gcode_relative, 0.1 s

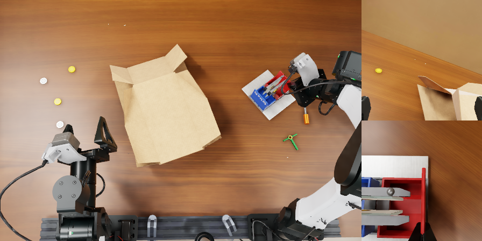R 404 -304 53, 48 36 -80, 60 -80 0, 3. L 242 263 185, 100 6 -7, 8 -94 34, 92. Camera 29 37 896, 30 -1 -95, -1 -100 0

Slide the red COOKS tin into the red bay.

T1 G91 G1 X0.4 Y1.1 Z0.9 A0.2 B-0.3 C0.1 S0.0
